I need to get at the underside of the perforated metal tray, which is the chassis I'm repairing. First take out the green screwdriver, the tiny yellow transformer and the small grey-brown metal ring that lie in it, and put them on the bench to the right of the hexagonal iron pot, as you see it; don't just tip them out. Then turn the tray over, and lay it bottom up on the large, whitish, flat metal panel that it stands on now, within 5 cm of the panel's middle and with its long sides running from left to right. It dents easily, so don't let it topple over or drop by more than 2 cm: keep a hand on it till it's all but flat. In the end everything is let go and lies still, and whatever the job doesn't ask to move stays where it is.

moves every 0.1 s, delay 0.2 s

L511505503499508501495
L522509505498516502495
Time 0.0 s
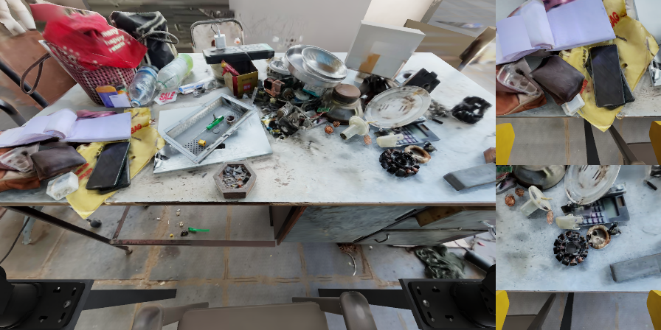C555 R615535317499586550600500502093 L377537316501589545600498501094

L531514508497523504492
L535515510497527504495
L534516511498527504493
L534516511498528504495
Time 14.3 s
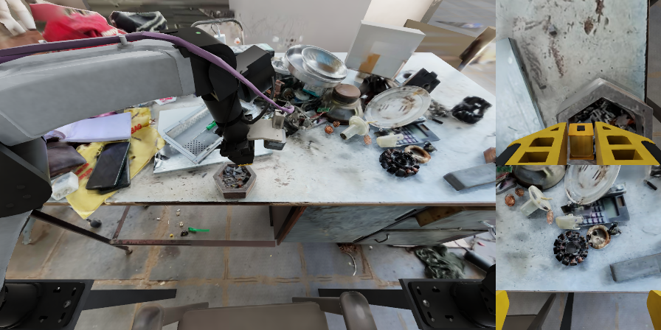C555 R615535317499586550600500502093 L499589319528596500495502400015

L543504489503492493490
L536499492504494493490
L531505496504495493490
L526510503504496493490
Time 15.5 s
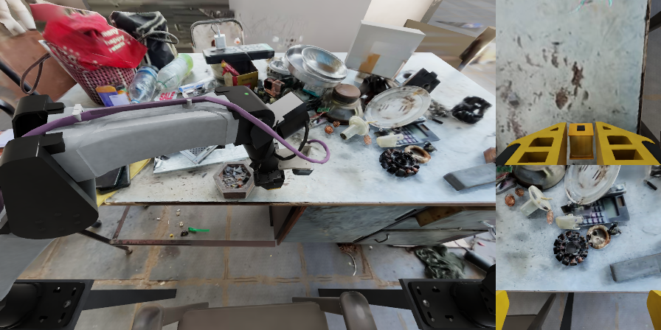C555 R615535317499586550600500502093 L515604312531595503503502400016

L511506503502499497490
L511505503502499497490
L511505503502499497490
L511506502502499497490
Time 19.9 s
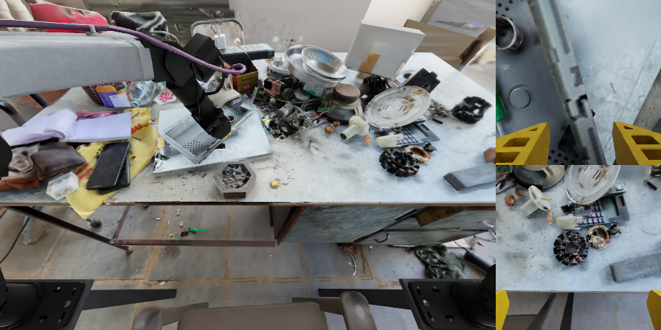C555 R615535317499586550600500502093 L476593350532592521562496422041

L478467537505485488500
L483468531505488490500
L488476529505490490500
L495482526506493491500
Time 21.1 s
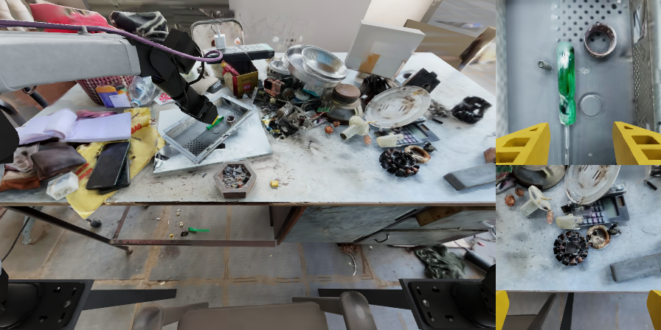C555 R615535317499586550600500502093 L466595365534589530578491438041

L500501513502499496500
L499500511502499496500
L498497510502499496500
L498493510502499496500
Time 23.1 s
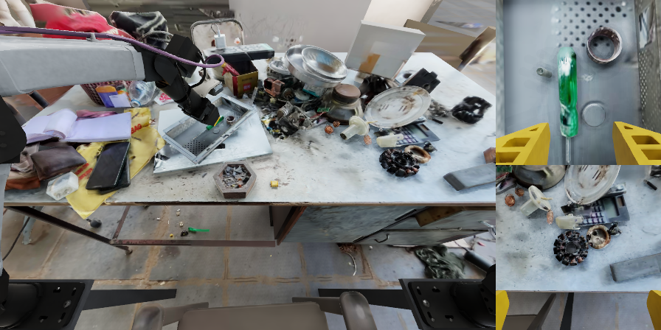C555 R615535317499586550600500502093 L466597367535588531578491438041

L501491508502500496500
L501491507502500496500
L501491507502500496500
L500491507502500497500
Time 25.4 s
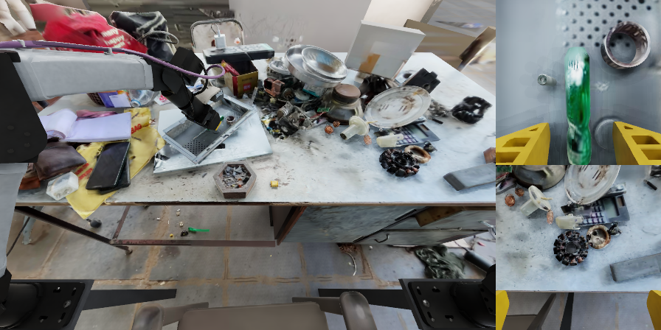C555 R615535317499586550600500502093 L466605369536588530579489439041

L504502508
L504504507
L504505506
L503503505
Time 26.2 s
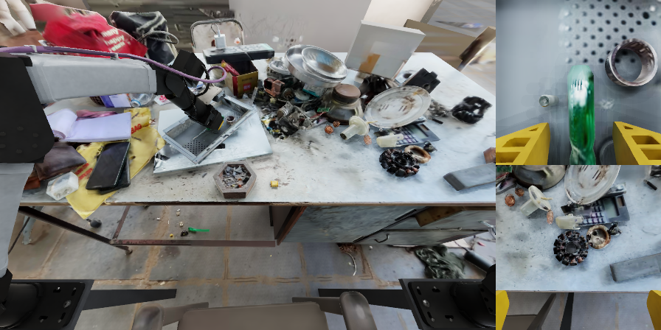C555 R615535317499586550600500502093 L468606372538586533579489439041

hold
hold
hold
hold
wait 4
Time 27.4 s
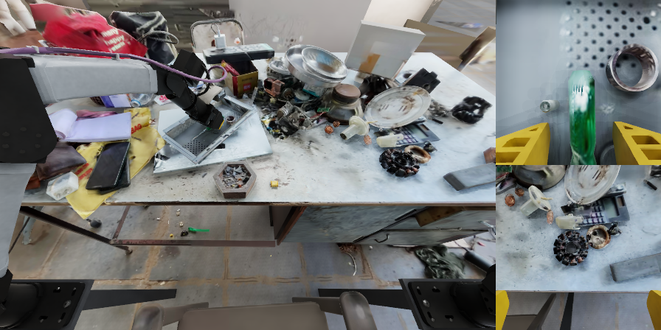C555 R615535317499586550600500502093 L468606373538586534579489440029

L499500499500500501483
L499500499500500501483
L499500498
L499500499
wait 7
L495479494
L490457489
L493440480500501501490
L498422474501503501490
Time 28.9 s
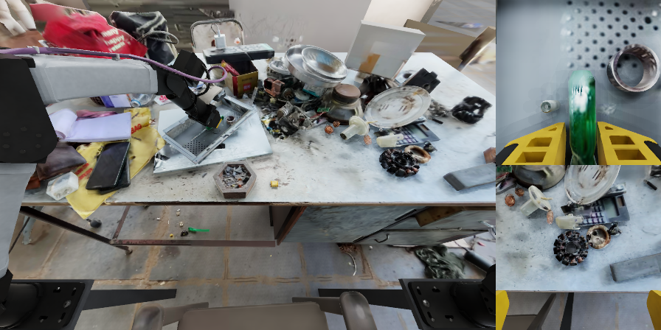C555 R615535317499586550600500502093 L468606373538586534579489440018

L501427482504502499490
L515438480508507499490
L526454474510512500490
L530465471509514502490
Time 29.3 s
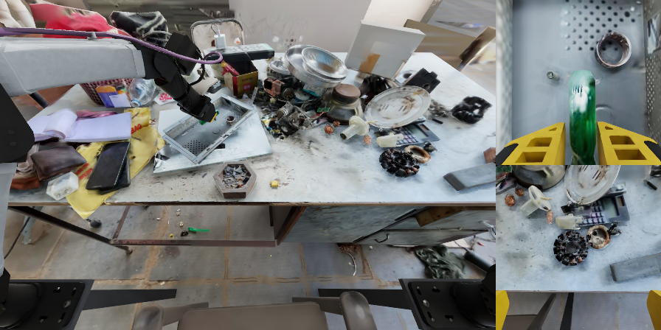C555 R615535317499586550600500502093 L466595368535588532579490440018

L533473468510516503490
L533475471511516503490
L533475473512515502490
L524471484512511500490
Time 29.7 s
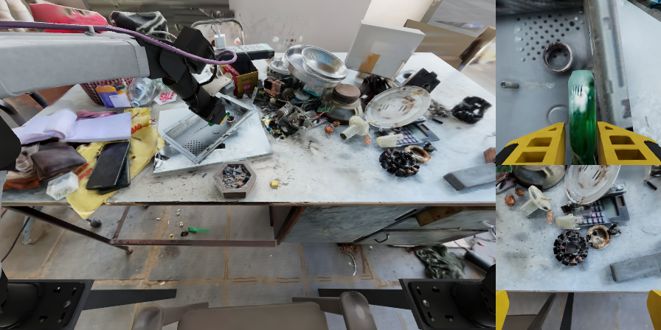C555 R615535317499586550600500502093 L476592359536588530571495430018

L526469486513511499490
L528469485514512499490
L535469481515514499490
L528470485512511498490
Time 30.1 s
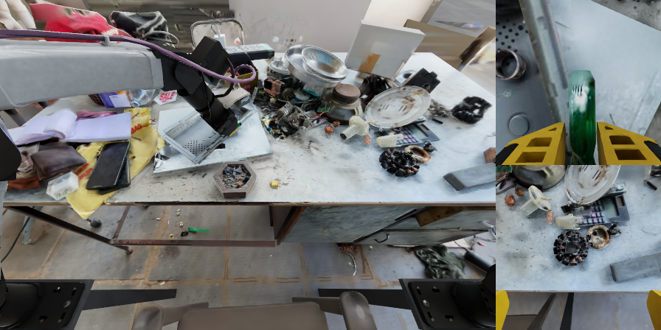C555 R615535317499586550600500502093 L484593352536589530562501422018

L530471483512512498490
L531472484512512498490
L536472482514514498490
L530472489512511497490
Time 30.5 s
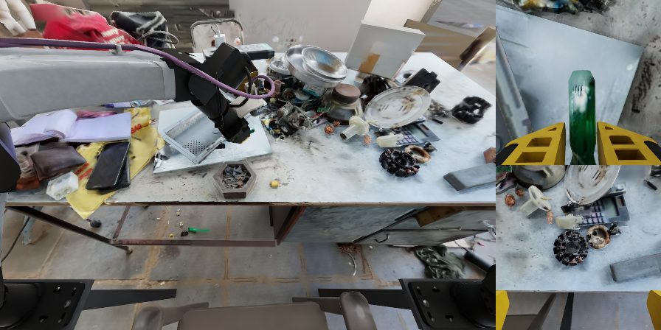C555 R615535317499586550600500502093 L493593345537588531552508415018

L535473487512512497490
L537475487513512498490
L541480484513513499490
L531488487510511500490
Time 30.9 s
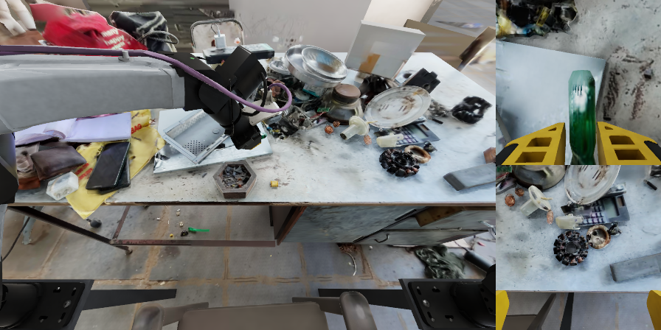C555 R615535317499586550600500502093 L502590338539586532542514410018

L531494484509512501490
L532495485510512502490
L536493484511514502490
L538499482510514502490
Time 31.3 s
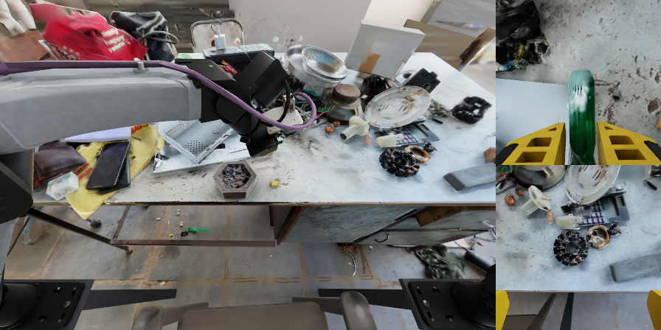C555 R615535317499586550600500502093 L512589332542584534531522407018

L538506479509514503490
L528508485507511503490
L520517494505507503490
L513521502504504502490
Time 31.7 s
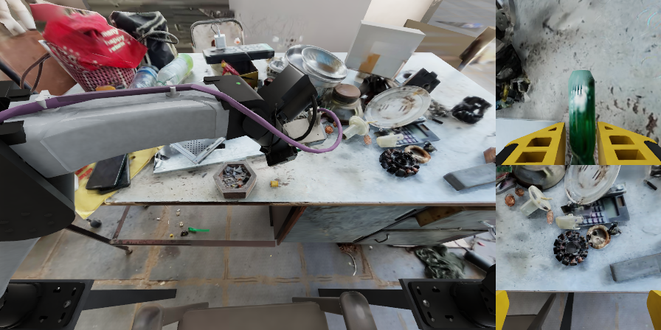C555 R615535317499586550600500502093 L525591327546582535519530406018

L512520506503502500490
L510512506503501499490
L512505508504501497490
L513498509505501496490
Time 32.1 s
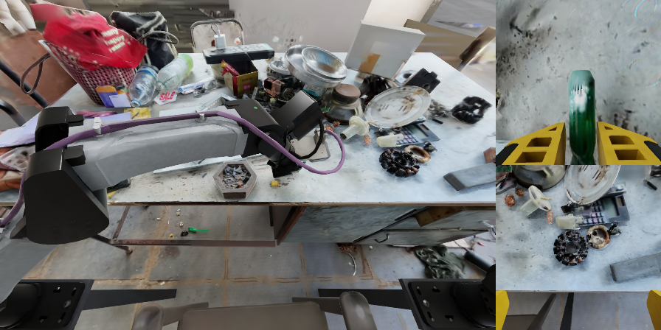C555 R615535317499586550600500502093 L528602325543584533514530406018

L514496509505501495490
L513497509505501495490
L512498508504501495490
L510494508504501495490
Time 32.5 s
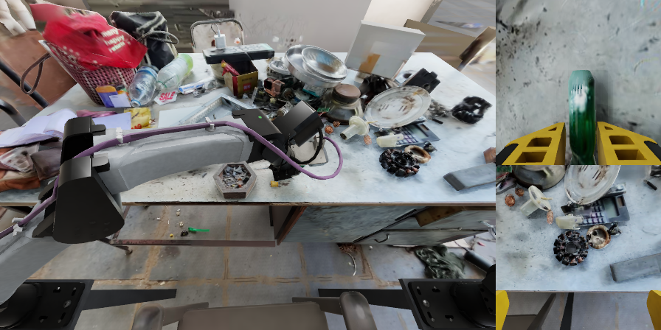C555 R615535317499586550600500502093 L529606326542584534514531406018

L511494507504502495490
L510496506504502496490
L511499506504502496490
L510501506503502497490
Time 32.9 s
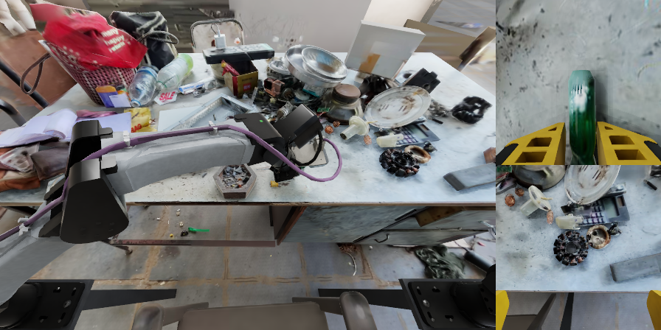C555 R615535317499586550600500502093 L530608327543584534514531406018

L508500505503501498490
L506500503502501498490
L503500502502501499517
L503500502502501499517
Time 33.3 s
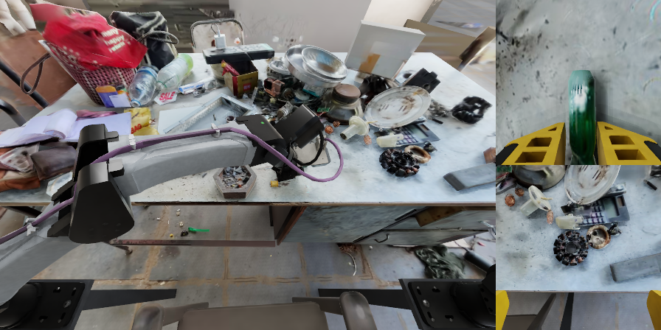C555 R615535317499586550600500502093 L532608328545582535514532406018

L503500502502501499514
L501503499
L501503499
L501503499
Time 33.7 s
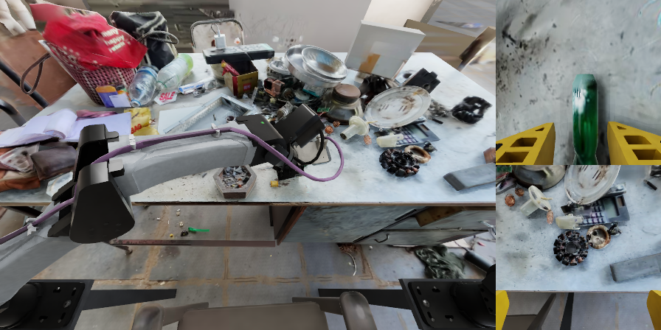C555 R615535317499586550600500502093 L532607329545581537516534407033

L501503499
L501503499
L501503498
L501503498
L501503498
L501503499
L501503499
L501503499
L501503499
L501503499
L501503499
L501503498
L501503498
L495481494
L488459490
L479440488
L474420488
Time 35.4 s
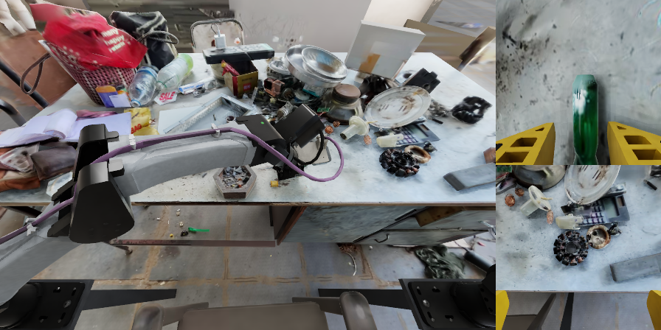C555 R615535317499586550600500502093 L532607329545581537515534407033

L483423493502501497500
L479432503501502494500
L471451511499503494500
L463463518496504495500
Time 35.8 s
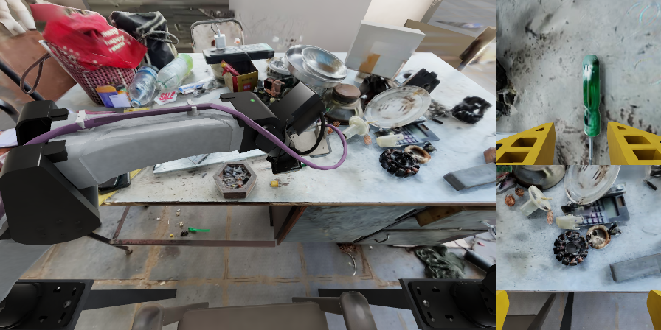C555 R615535317499586550600500502093 L527594326544582537514534407033

L464464529497504491506
L470462532499504488506
L473462529500506486500
L488462518502507487500
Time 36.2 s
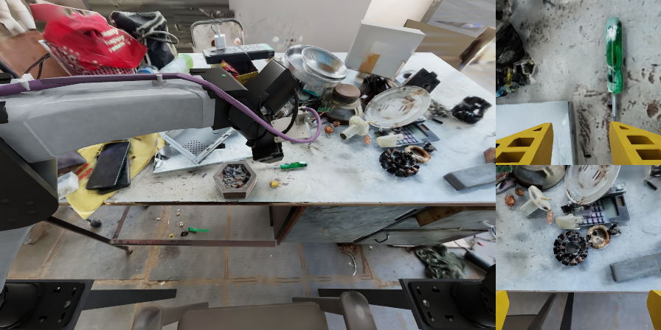C555 R615535317499586550600500502093 L514592333543585531514528405037

L489462517502507486500
L486462520501507486500
L479463524500507486500
L484463521502506487500
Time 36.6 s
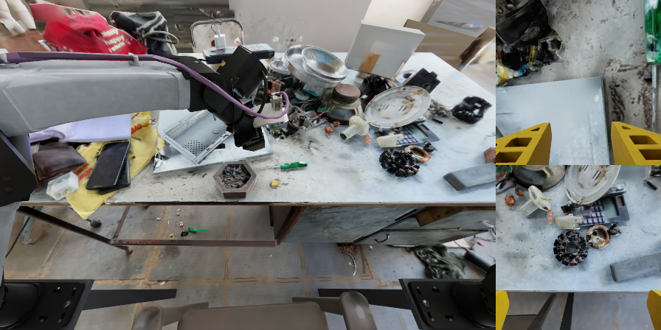C555 R615535317499586550600500502093 L505591341548583528514524404039

L481463522502506488506
L482463520502507487506
L479463522501507487500
L485464516502506488500
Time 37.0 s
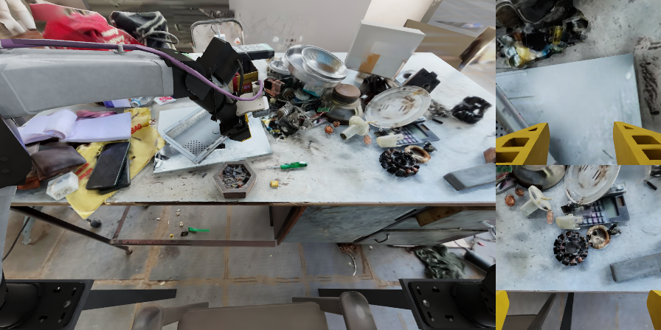C555 R615535317499586550600500502093 L497591350553581524514520403043

L482465519502506488500
L482467520502507488500
L480467523501508488500
L485469519501507490500
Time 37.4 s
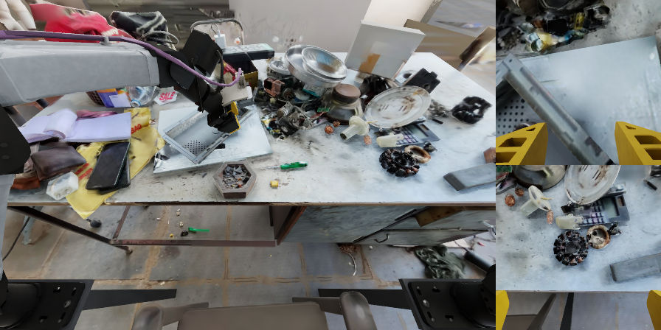C555 R615535317499586550600500502093 L489590357558579521513517402044

L482477519499507491507
L480492516496508492507
L476500517494508492500
L480500511494507494500
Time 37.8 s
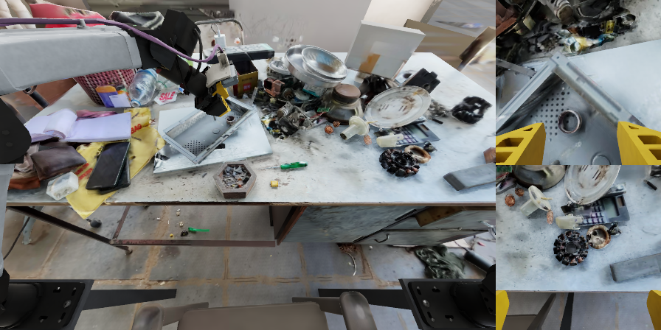C555 R615535317499586550600500502093 L482582367565572523513519403049

L486503508495506494500
L496504504496506494500
L500506503496506494500
L502505500496506495500
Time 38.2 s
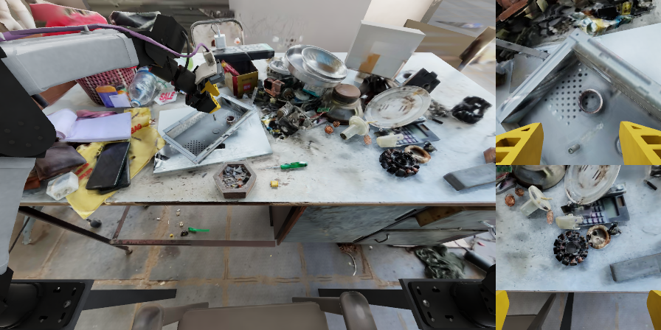C555 R615535317499586550600500502093 L474586375568571519512515402051

L503503497497505496500
L502500497498504496500
L503498497499503496500
L504500498499503496500
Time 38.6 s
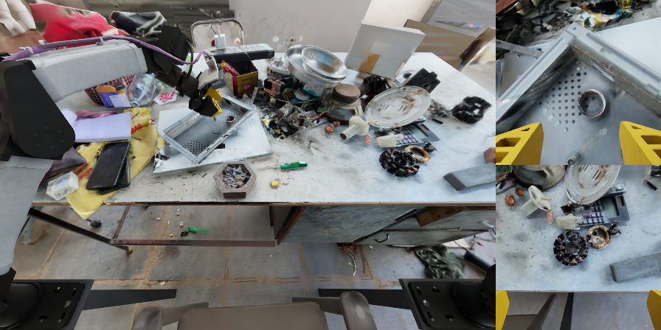C555 R615535317499586550600500502093 L475591376570570515509513401051

L505502499499502496500
L506505499499502496500
L506504499499502496500
L506502498499502496500
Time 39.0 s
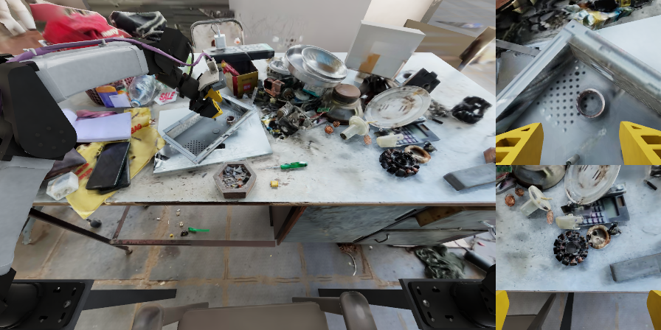C555 R615535317499586550600500502093 L476592376570570515508513401051

L505501497499502497500
L505500497499502497500
L504499497498502497500
L504499497498502497500
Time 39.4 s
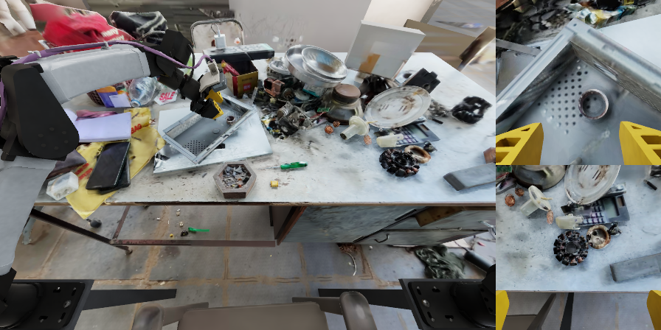C555 R615535317499586550600500502093 L476593377570570515508513401051

L504498497499502497500
L504495497499502496500
L504492497500502496500
L504492497500502496500
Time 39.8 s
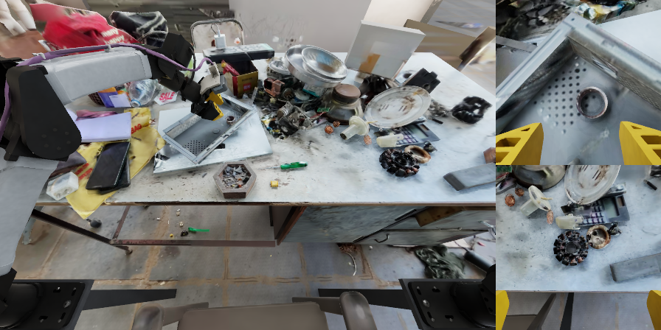C555 R615535317499586550600500502093 L476595377570570514508512401051

L505493497499502496500
L504493496499502496500
L504493496499502496500
L505493496499502496500
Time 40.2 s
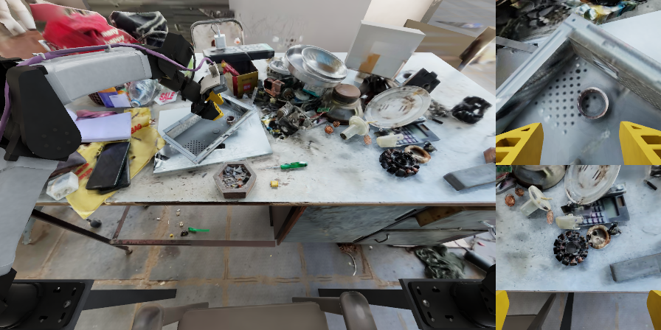C555 R615535317499586550600500502093 L476595377570570515508513401051

L509503496499503497500
L512510497499503497500
L513515498500503497500
L514515498500503496500
L514506497501503496500
L514504496501503496500
L512506496500503497500
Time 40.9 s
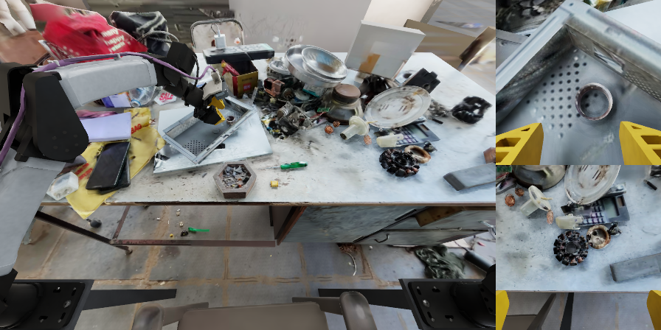C555 R615535317499586550600500502093 L477600378570570514508512401051

L511510495499502497500
L511511495498502498500
L511509495498502497500
L511507496498502497500
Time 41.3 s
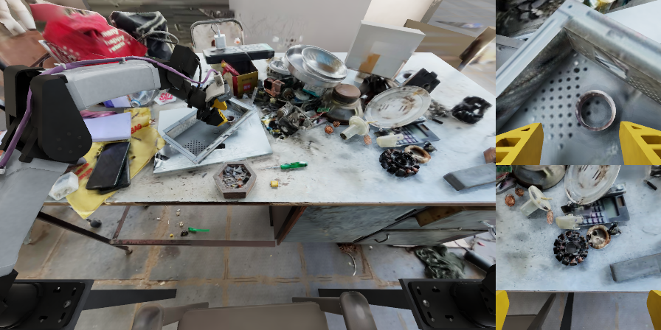C555 R615535317499586550600500502093 L478602378571569515507514401051

L511502497499502497500
L510497498500501497500
L509497497500501497500
L509497497499501497500
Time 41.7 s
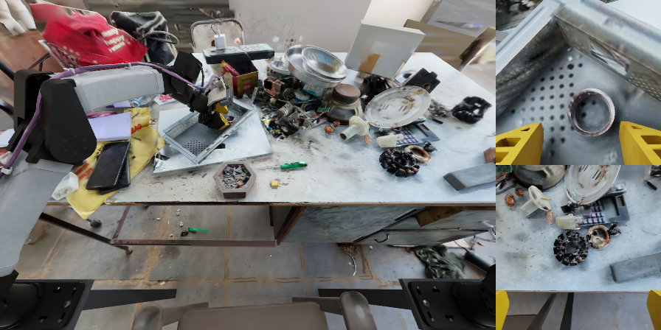C555 R615535317499586550600500502093 L479605378570570513507512401051

L508498497
L507498497
L507497497
L507497497
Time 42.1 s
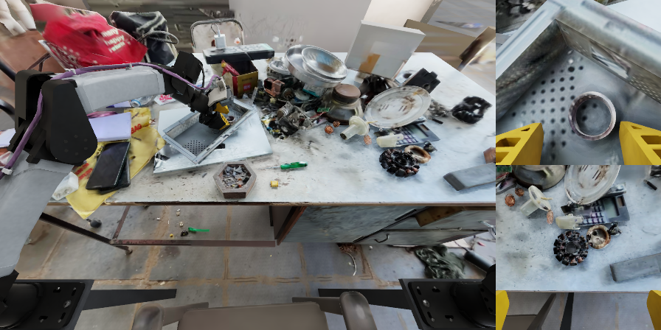C555 R615535317499586550600500502093 L480605378571569514507513401051

L507497497
L507497497
L507497497
L507497497
L507497497
L507497497
L507497497
L507497497
L506497497
L504498497
L503497498
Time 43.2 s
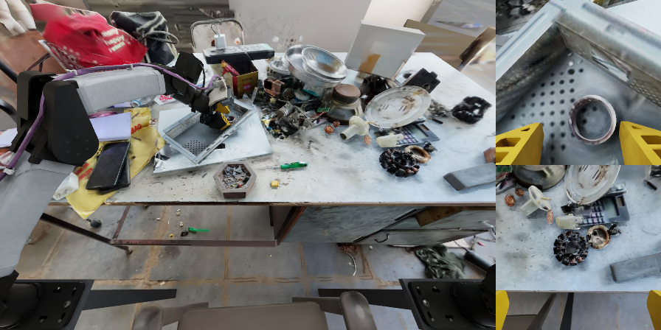C555 R615535317499586550600500502093 L480605378571569513507512401051

L502497498
L502497498
L502497498500501499460
L502498498500501499460
L502497498500501499469
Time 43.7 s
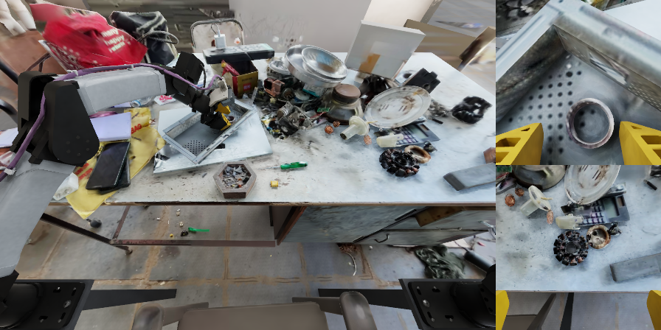C555 R615535317499586550600500502093 L481605377571569513507512401041

L502497499500501499469
L502497499500501499469
L502497499
L501497498
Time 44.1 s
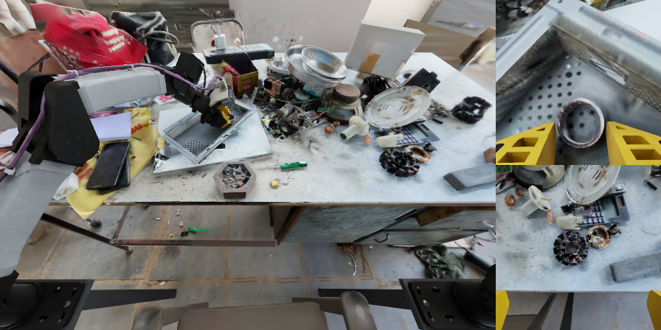C555 R615535317499586550600500502093 L481605377571569513507512401032

L501497498
L501497498
L501497498
L501497498
L501497498
L501497498
L501497498
L501498498
L501498498
L501498499
L501498499
L491476497
L481455495
L482438484
L485421474501499500490
L488427481503499499490
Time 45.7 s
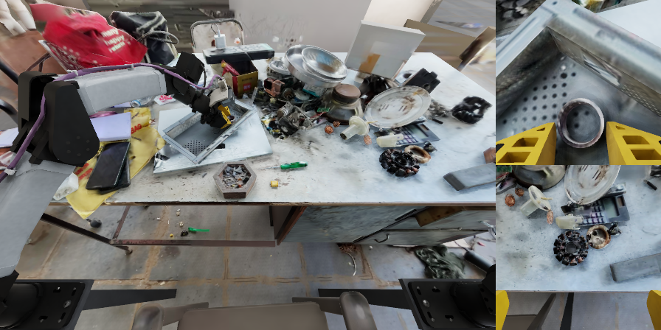C555 R615535317499586550600500502093 L481605375571569511506509401032

L501442478504498499490
L511467473501496500490
L519486464498495502490
L518485475501496501490
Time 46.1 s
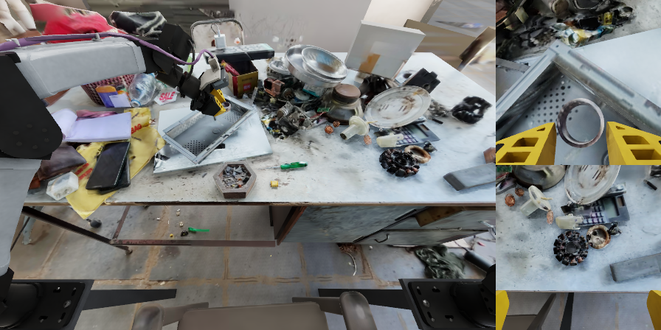C555 R615535317499586550600500502093 L479588369572569511506510401032

L519476481505494500490
L518469485507493499490
L520467482508491499490
L515467490508492498490
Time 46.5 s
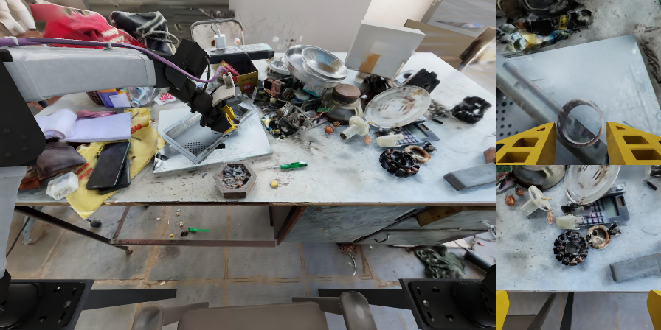C555 R615535317499586550600500502093 L487593356569572505505502400032

L519470486508493498490
L520472484507492499490
L520475480506491499490
L516473486506493499490
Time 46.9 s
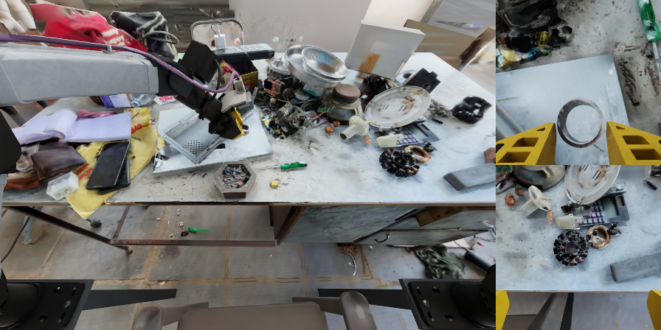C555 R615535317499586550600500502093 L494592348568573508508503400032

L518471486507493498490
L518471487507491498490
L521471482507491498490
L516471487507492497490
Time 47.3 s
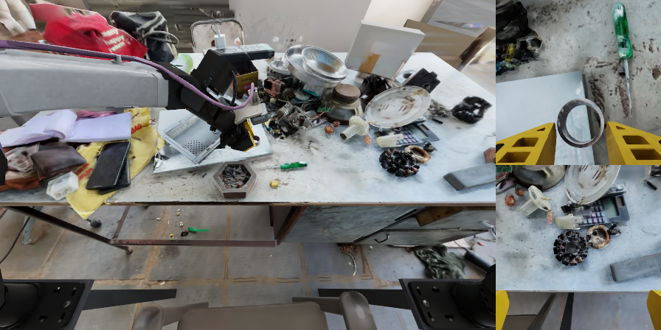C555 R615535317499586550600500502093 L501593338566575508510501401032

L518471485506492497490
L518471486506491497490
L521471483506490498490
L516471489506491497490
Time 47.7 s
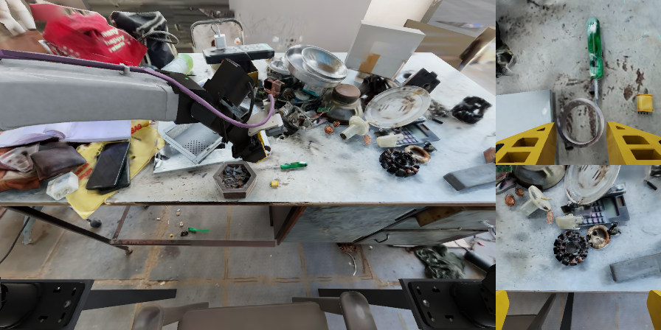C555 R615535317499586550600500502093 L509593329564576509512501401032

L519470487506492497490
L520470488506491496490
L525470485507490496490
L521470491507491496490
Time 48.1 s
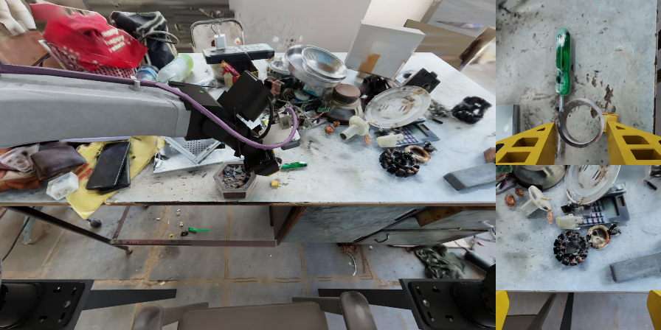C555 R615535317499586550600500502093 L515594319562578510515500401032

L525476492506492496490
L525486495505491497490
L526497494505490498490
L523517499504491500490
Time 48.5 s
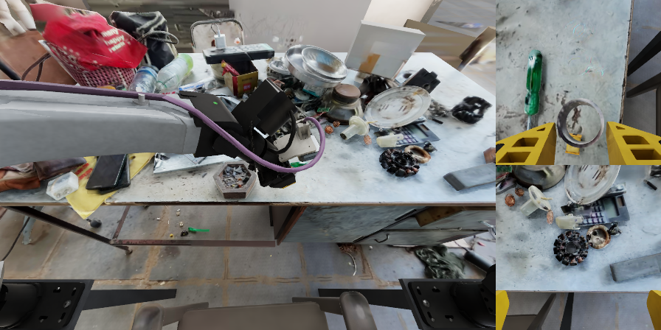C555 R615535317499586550600500502093 L523590311563577512517501402032

L519527504504493500490
L517525513504493499490
L513509518506493497490
L514499520507494495490
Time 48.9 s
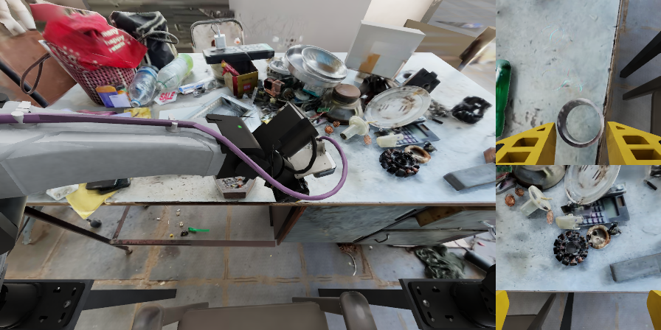C555 R615535317499586550600500502093 L530599305560579512519500402032

L514493521507495493490
L515494520507495493490
L513498519506495495490
L511499518506495496490
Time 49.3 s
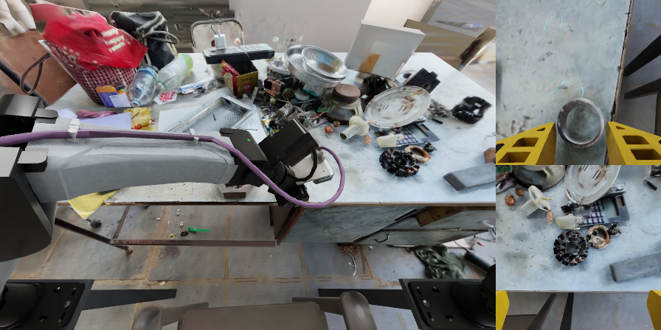C555 R615535317499586550600500502093 L532605306559580513521500402032

L509495517506495496490
L506497516506495497490
L506499516505495497490
L506502516505495498490
